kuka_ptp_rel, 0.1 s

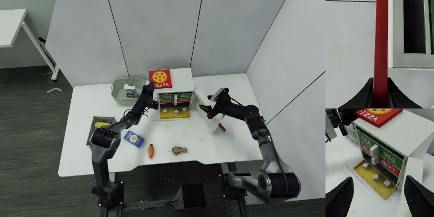R joints -3 72 -52 60 45 -80, 336 -184 279, 61 60 -51, 70 -72 0, 59. L joints -25 116 -62 6 -49 86, 505 64 209, 88 -47 0, 1 0 -100, 12. Camera -99 32 1038, 48 -1 -88, -7 -100 -2

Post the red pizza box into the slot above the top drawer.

R: GRIP(59.7)
L: PTP_REL {A1 -0.47, A2 -1.78, A3 1.04, A4 -0.49, A5 0.76, A6 0.17}
L: GRIP(0.0)
